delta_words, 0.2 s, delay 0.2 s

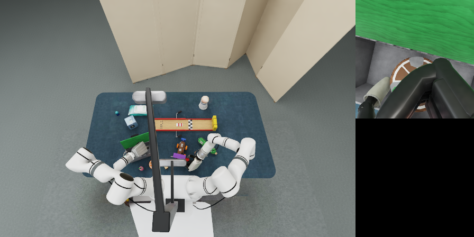R 48 1224 241, -32 79 52, -17 49 -85, 22, tips -17 97 116, -34 122 143, -32 80 87, -42 81 67, -56 83 55. L -299 1189 302, -23 96 17, 83 10 56, 72, tips -2 82 133, 11 148 146, 18 80 84, 35 78 77, 50 82 63. Camera 1260, -2 90 43, 100 2 0

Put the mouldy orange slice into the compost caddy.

R left 6 away 10 ccw 11 close 17t500500501i500500500m500500500 L down 31 tipaway 1 cw 1 close 20t500500500
